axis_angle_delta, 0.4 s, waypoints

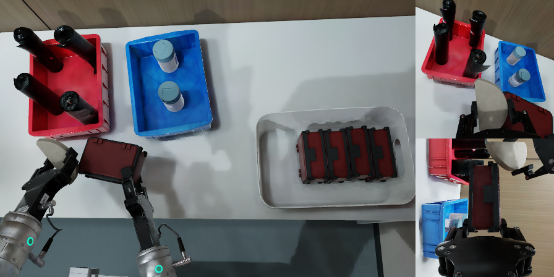R 548 10 196, 92 37 -12, 11 6 99, 46. L 571 133 241, 80 0 -60, 26 -90 35, 45. Camera 459 -194 861, 25 10 -96, 4 -100 -9

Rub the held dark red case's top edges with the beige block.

right position: 0.0 0.0 0.0; rotation: 0.31 0.87 0.37 0.1; gripper: 0.0
left position: -0.4 -2.8 0.0; rotation: 0.71 -0.70 0.08 0.7; gripper: 4.1
